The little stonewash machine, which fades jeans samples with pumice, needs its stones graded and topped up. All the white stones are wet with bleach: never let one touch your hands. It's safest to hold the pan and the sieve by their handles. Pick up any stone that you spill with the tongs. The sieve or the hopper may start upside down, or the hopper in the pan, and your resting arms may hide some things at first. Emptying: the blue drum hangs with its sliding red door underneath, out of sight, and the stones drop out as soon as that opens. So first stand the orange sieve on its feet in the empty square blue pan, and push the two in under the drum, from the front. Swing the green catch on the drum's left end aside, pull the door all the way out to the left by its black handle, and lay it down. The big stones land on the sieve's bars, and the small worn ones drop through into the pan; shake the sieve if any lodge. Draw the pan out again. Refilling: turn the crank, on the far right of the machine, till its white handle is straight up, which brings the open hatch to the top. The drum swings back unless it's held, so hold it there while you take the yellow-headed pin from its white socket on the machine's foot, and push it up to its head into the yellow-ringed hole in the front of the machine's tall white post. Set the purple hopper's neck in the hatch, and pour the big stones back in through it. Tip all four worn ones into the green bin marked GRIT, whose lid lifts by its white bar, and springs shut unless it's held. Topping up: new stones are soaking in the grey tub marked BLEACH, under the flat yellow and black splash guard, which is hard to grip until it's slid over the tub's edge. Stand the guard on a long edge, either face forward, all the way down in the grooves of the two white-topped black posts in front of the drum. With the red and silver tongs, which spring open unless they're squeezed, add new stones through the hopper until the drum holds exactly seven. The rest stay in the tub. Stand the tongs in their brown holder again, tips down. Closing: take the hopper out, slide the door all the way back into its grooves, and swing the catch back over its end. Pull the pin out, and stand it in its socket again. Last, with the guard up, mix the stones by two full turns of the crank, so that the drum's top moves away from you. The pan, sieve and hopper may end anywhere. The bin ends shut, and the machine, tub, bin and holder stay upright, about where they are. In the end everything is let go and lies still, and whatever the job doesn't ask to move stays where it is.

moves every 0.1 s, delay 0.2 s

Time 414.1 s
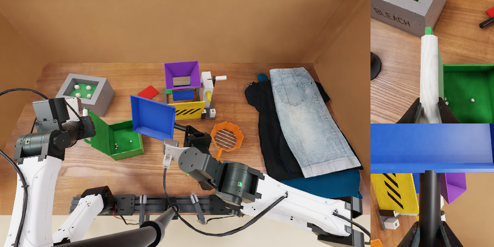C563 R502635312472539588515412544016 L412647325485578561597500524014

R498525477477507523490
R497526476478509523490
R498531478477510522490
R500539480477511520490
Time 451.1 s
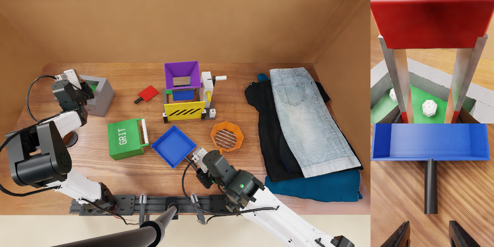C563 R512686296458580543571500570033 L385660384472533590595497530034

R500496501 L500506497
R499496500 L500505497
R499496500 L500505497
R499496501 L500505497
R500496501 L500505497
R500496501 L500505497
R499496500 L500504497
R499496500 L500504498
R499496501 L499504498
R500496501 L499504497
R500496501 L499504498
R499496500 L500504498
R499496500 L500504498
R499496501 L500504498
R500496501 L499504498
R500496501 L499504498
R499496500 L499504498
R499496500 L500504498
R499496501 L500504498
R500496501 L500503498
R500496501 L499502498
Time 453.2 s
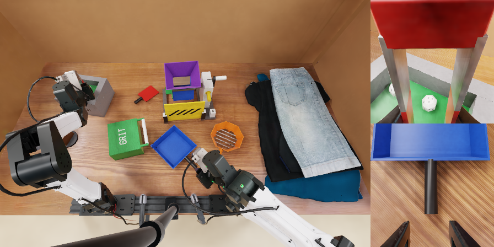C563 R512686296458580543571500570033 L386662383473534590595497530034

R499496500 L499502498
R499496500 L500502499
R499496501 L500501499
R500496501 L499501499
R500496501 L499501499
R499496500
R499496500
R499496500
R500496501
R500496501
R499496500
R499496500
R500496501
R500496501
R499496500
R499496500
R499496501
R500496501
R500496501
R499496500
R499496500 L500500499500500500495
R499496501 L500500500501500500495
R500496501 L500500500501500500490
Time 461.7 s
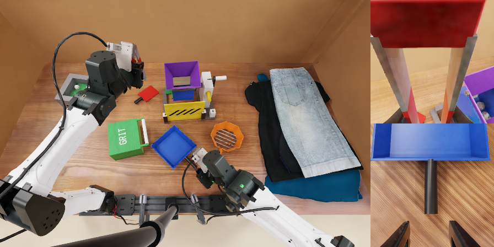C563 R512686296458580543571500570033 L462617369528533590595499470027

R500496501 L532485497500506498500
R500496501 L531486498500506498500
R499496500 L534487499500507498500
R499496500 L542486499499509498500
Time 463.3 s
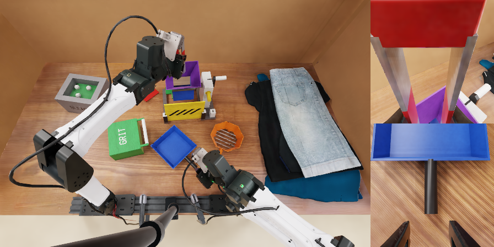C563 R512686296458580543571500570033 L498617379550531581585498448027

R500496501 L504523498497502501500
R499496500 L503521499497502501500
R499496500 L503520499497502501500
R499496501 L503521499497502501500
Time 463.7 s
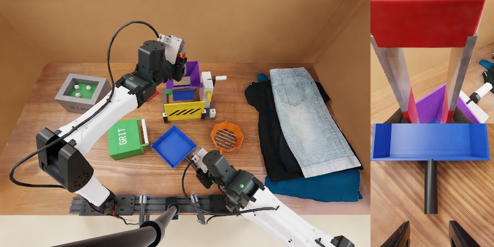C563 R512686296458580543571500570033 L498621379550532580585497448027

R500496501 L503521498497502501500
R500496501 L503518498497502501500
R499496500 L503515498497502501500
R499496500 L503513498497502501500
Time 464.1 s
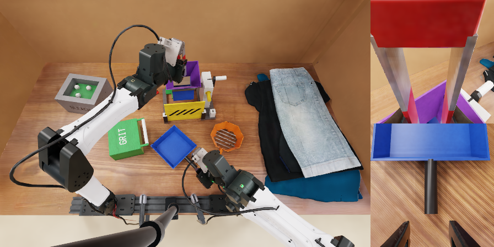C563 R512686296458580543571500570033 L498624379550532580585497448027

R499496501 L503513498497502501500
R500496501 L503513498497502501500
R500496501 L503513498497502501500
R499496500 L503513498497502501500
R499496500 L503511499497502501500
R499496501 L502507499
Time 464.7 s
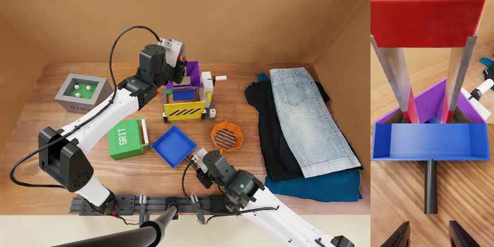C563 R512686296458580543571500570033 L499625379551533580585497447027

R500496501 L501504499
R500496501 L500502499
R499496500 L500502499
R499496500 L500502499
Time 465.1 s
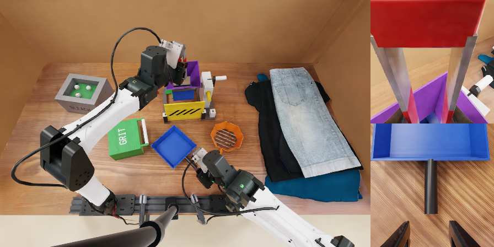C563 R512686296458580543571500570033 L499626379552534579584497446027

R499496501 L500502499
R500496501 L500502499
R500496501
R499496500
R499496500
R499496501
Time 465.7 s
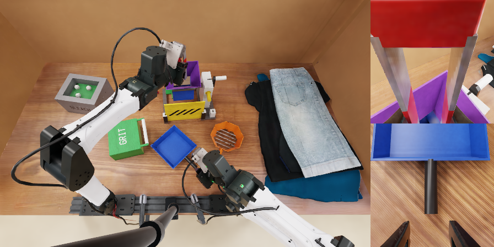C563 R512686296458580543571500570033 L499627378552534578584497446027

R500496501
R500496501
R499496500
R499496500
R499496501
R500496501
R500496501
R499496500
R499496500 L500500500500500500514
R499496501 L500500500500500500507
R500496501
R500496501
R499496500
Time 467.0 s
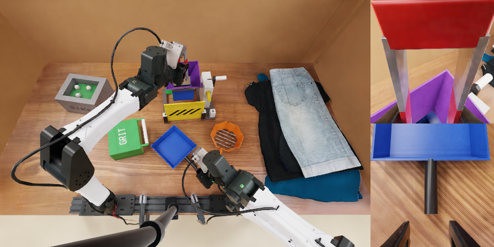C563 R512686296458580543571500570033 L499627378552534578584497446035

R499496500
R499496501
R500496501
R500496501
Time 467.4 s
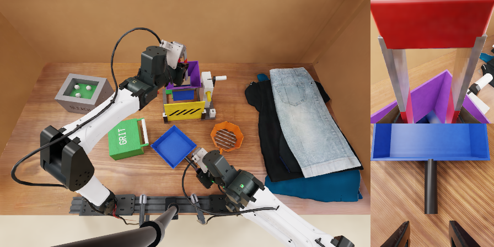C563 R512686296458580543571500570033 L499627378552534578584497446035

R499496500
R499496500
R499496501 L499481500500500500495
R500496501 L499461500500500500495
R500496501 L485445499504496498490
R499496500 L470436497508493496490
R499496500 L456453494506490497490
R499496501 L449455492507489496490
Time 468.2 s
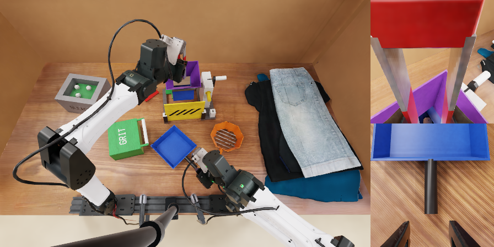C563 R512686296458580543571500570033 L497623377549541577585497447023

R500496501 L448458490508488496490
R500496501 L462472490506491497491
R499496500 L463484492503491498495
R499496500 L460490493502490499495
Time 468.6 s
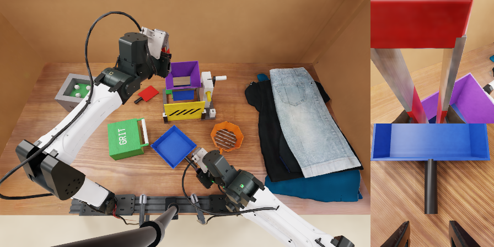C563 R512686296458580543571500570033 L483614376542536583589497455019

R499496501 L451489492502489499495
R500496501 L463483492504491498505
R500496501 L463482492504491498500
R499496500 L460487493504491498500
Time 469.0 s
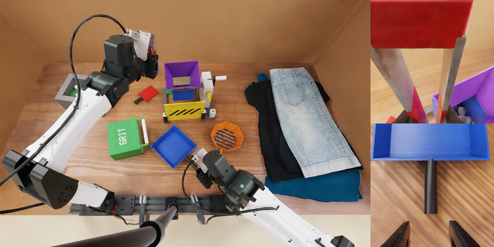C563 R512686296458580543571500570033 L471615376535538586593497463019

R499496500 L451490494503489499500
R499496501 L464488494503491499500
R500496501 L467488494504492499500
R500496501 L463492495504492499500
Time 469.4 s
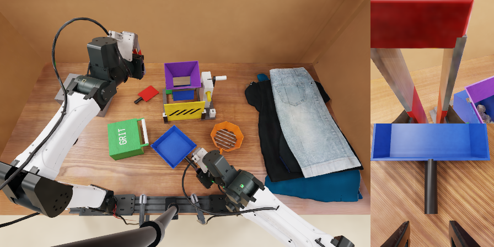C563 R512686296458580543571500570033 L458615376526538589596497473019

R499496500 L453495496504490499500
R499496500 L467490496504493499500
R499496501 L470490496504494499500
R500496501 L467492498505493499500
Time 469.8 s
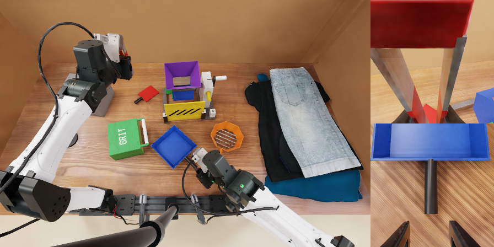C563 R512686296458580543571500570033 L446618376517539591598497483019

R500496501 L458496499505491500500
R499496500 L470494498504494500500
R499496500 L472494498504494500500
R499496500 L469495501505494500500
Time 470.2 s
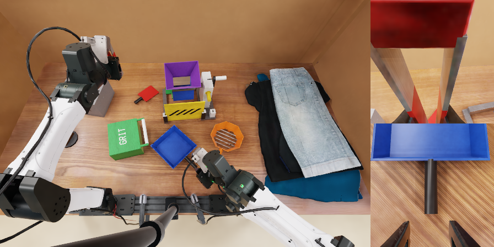C563 R512686296458580543571500570033 L435621377510538592600497491019

R500496501 L460500502504492500500
R500496501 L471498501503494500500
R499496501 L473502503503495500500
R499496500 L471507507503494501500
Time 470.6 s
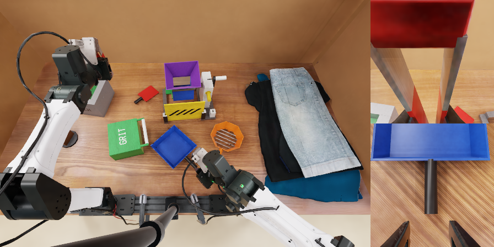C563 R512686296458580543571500570033 L424622379502537593600496499019

R499496500 L462514509501492501500
R500496501 L473513507499494500500
R500496501 L473514508500495500500
R499496500 L471512510502494500500
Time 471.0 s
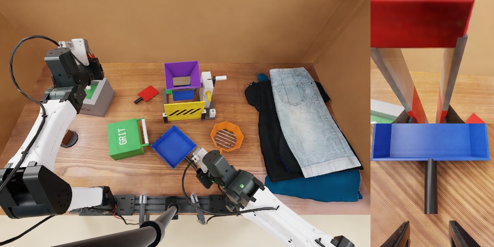C563 R512686296458580543571500570033 L414626381495536593600496506019

R499496500 L463517512501492500500
R500496501 L474516508499494500500
R500496501 L474516509500494500500
R499496500 L471514511501494501500
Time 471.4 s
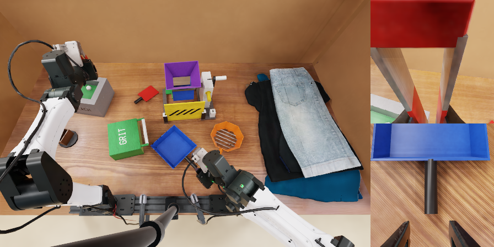C563 R512686296458580543571500570033 L404632385489535593599496513019

R499496500 L463518513501492501500
R499496501 L473516509500494500500
R500496501 L474514509500494501500
R500496501 L471512511502493501500
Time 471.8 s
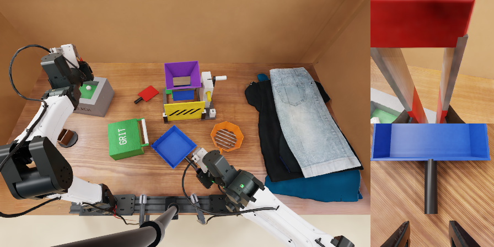C563 R512686296458580543571500570033 L396638389483536592598496519019

R499496500 L463516514501491501500
R499496500 L471512510501493501500
R499496501 L476507509502494501514
R500496501 L480500509505494502500
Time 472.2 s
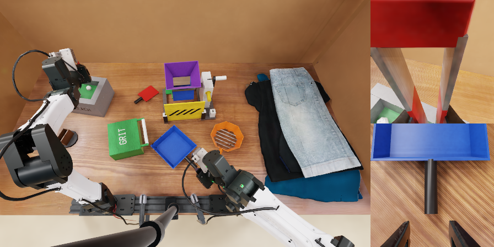C563 R512686296458580543571500570033 L388648392478538590597496525021

R500496501 L480504508504494501495
R499496501 L483506506502495501490
R499496500 L487506503502496501507
R499496500 L490504502502497501511
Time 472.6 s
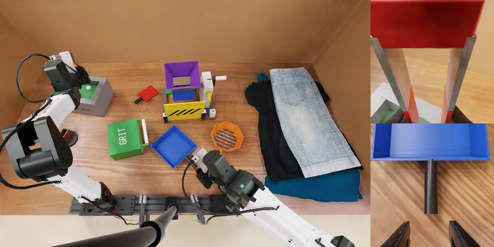C563 R512686296458580543571500570033 L384651395476536590596497527025

R499496501 L492506500501497500505
R500496501 L493511499500497500500
R500496501 L493511499
R499496500 L494510499
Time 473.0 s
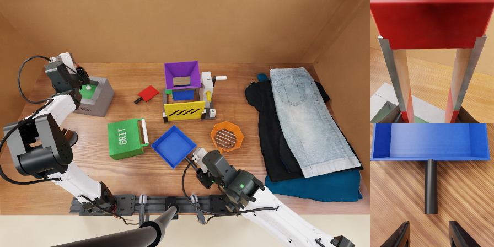C563 R512686296458580543571500570033 L384653395475535590596497528034

R499496500 L493510499
R499496501 L493507499
R500496501 L493505499
R500496501 L493502499
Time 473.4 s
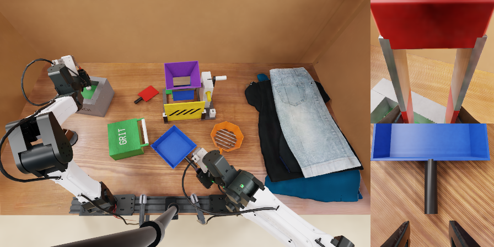C563 R512686296458580543571500570033 L384655395475535590596497528034

R499496500 L494500499501497500500
R499496500 L494500499501497500500
R499496501 L494501499
R500496501 L495501499
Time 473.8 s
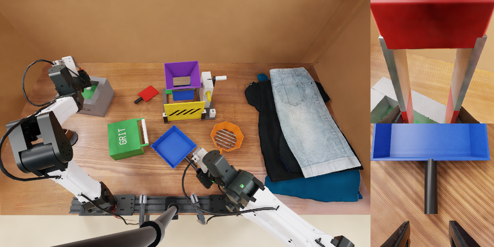C563 R512686296458580543571500570033 L383656395475535590596497528034

R500496501 L495500499
R499496500 L496500499
R499496500 L496500499
R499496501 L496500499
R500496501 L496500499
R500496501 L496500499
R499496500 L496500499
R499496500 L497501499
R499496500
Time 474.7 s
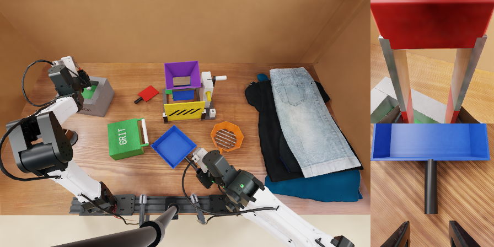C563 R512686296458580543571500570033 L382656395473535590595497530034

R500496501
R500496501
R499496501
R499496500
R499496500
R500496501
R500496501
R499496500
R499496500
R500496501
R500496501
R499496500
R499496500
R500496501
R500496501 L500504500
R499496501 L500509500
R499496500 L500509500
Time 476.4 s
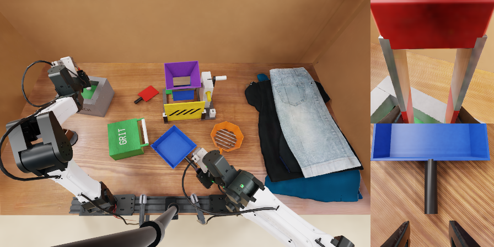C563 R512686296458580543571500570033 L382656395473534590595496530034

R499496500 L501510500
R500496501 L501507500
R500496501 L501507500
R499496500 L501509500
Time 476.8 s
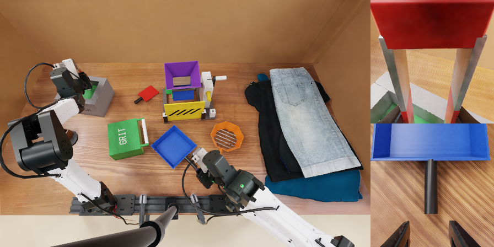C563 R512686296458580543571500570033 L382659395473534590595497530034

R499496500 L501509500
R500496501 L501509500
R500496501 L501506500
R499496500 L500503500
